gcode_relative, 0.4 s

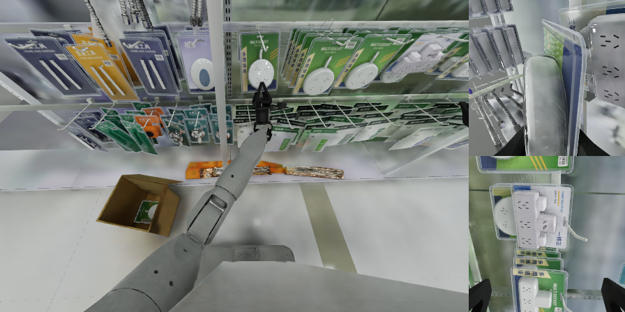R 524 -616 925, 100 5 -4, 4 0 100, 89. L 733 -52 804, 60 10 80, 78 15 -60, 33. Base. Camera 160 59 1164, 54 0 -84, 0 -100 0

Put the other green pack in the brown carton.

T2 G91 G1 X-0.5 Y-0.7 Z6.6 A-0.1 B-1.0 C-0.1 S0.0
